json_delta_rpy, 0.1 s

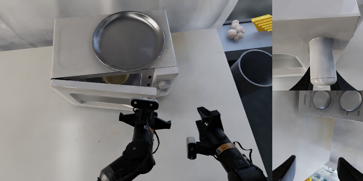R 293 -253 205, 81 10 -58, 58 6 81, 54. L 344 -78 183, 68 -18 -71, -26 -97 -1, 20. Camera 200 -29 785, 34 -3 -94, -10 -100 0

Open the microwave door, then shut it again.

{"right": {"grip": 0.55}, "left": {"position": {"x": -19.6, "y": 10.9, "z": 0.0}, "rotation": {"roll": -0.2, "pitch": 0.0, "yaw": -3.6}, "grip": 0.15}}
